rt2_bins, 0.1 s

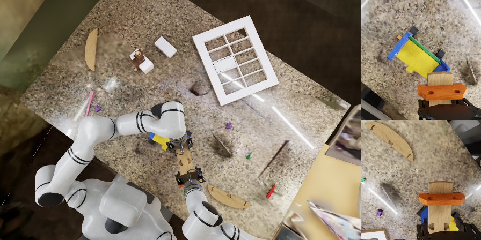R 232 -125 236, 20 18 -96, -69 72 -1, 61. L 296 -63 207, -18 -18 -97, 68 -73 1, 50. Camera 292 -54 1163, 10 5 -99, 48 -88 1

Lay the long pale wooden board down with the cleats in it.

0 128 128 125 128 128 128 0 128 128 128 128 128 128 222
